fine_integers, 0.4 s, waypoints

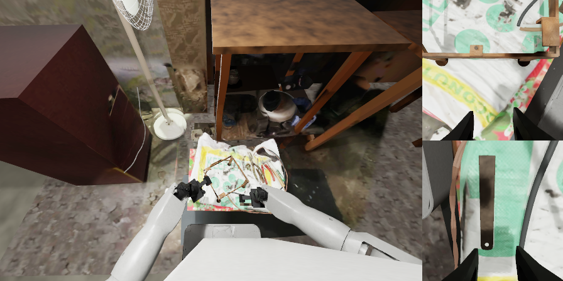R 308 -193 87, -1 1 -100, 100 1 -1, 32. L 349 121 203, 22 -41 -89, -87 -49 1, 33. Base. Camera 161 62 1072, 51 1 -86, 0 -100 -1
30810,-19320,8675,-22009,-22235,-43,3224,34872,12112,20310,24435,-14359,5916,3324,0,0,0

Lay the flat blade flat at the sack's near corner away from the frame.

30589,-19951,7427,-22327,-22217,40,3356,34858,12125,20315,24428,-14343,5912,3396,-19,-1,6
